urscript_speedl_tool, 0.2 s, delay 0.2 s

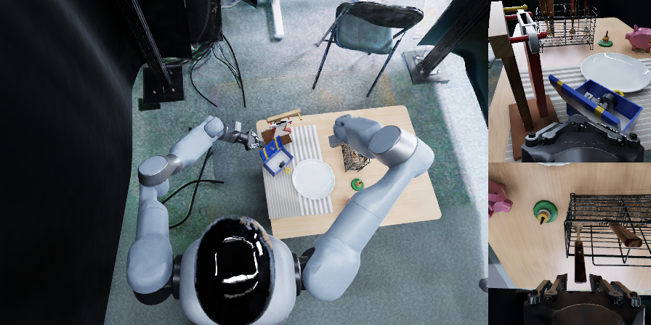R 553 1196 435, 61 79 -3, -3 5 100, 33. L 121 1303 508, 82 57 -5, -6 0 -100, 0. Camera 1393, 1 95 31, 100 -1 0

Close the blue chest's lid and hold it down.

speedl(in_tool([0.003, 0.002, -0.001, -0.05, -0.01, 0.01]), a=5) # right
rq_move(255) # right
speedl(in_tool([0.000, 0.000, 0.000, 0.00, 0.00, 0.00]), a=5) # left
rq_move(255) # left
